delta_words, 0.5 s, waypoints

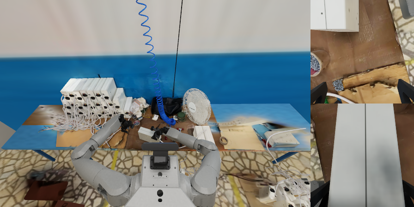R -59 1273 725, -62 75 24, 36 0 93, 89. L -322 1175 739, 26 97 2, -33 11 -94, 89. Camera 1424, -2 72 69, 100 3 0

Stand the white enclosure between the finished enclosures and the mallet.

R left 16 down 4 away 6 tipright 1 open 1 L left 8 near 6 tipaway 0 open 1
